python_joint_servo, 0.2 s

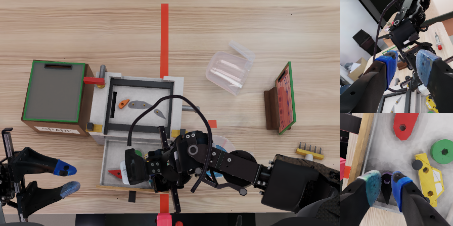R joints 28 29 -74 100 28 32 -55, 153 22 82, -7 41 -91, 98 18 0, 11. L joints -17 -99 69 111 -6 0 -76, 120 127 324, 6 -100 1, -82 -5 -56, 20. Camera 44 -13 896, 29 0 -96, -1 -100 0
right.servo_j([0.495, 0.507, -1.297, 1.743, 0.488, 0.559, -0.962])
right.gripper.move(0.011)
left.servo_j([-0.301, -1.724, 1.212, 1.944, -0.105, 0.006, -1.324])
left.gripper.move(0.020)

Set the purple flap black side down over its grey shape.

right.servo_j([0.504, 0.515, -1.287, 1.777, 0.521, 0.554, -0.998])
right.gripper.move(0.000)
